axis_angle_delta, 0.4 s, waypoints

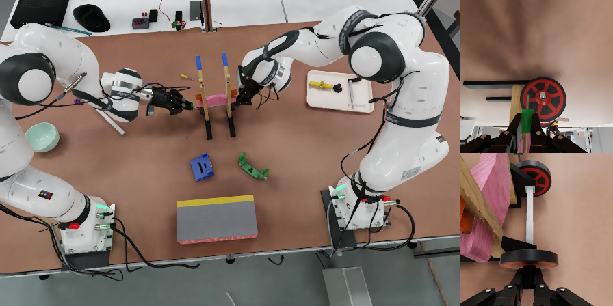R 456 -99 44, -1 53 -85, 100 6 2, 17. L 424 117 86, 2 -83 -56, 100 3 0, 15. Camera -264 -18 1050, 42 -2 -91, -8 -100 -1

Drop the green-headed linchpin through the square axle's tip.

right position: 0.0 0.0 0.0; gripper: 0.0
left position: 1.9 -1.6 0.7; rotation: -0.87 -0.03 0.49 4.2; gripper: 0.0
